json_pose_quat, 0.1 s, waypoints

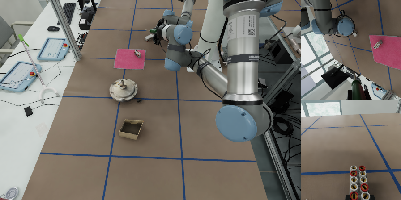R 306 -287 52, -3 -82 -57, -100 6 -2, 36. L 375 223 409, 39 -79 -48, 31 60 -73, 23. Camera 371 1118 1002, 2 -58 -81, -100 -3 0
{"right": {"position": [0.306, -0.287, 0.052], "rotation": [0.331, 0.604, -0.647, 0.327], "gripper": 0.036}, "left": {"position": [0.375, 0.223, 0.409], "rotation": [0.254, 0.052, 0.858, -0.444], "gripper": 0.023}}

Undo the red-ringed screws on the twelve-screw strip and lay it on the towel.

{"right": {"position": [0.324, -0.242, 0.067], "rotation": [0.260, 0.509, -0.750, 0.332], "gripper": 0.000}, "left": {"rotation": [0.255, 0.055, 0.859, -0.440], "gripper": 0.000}}
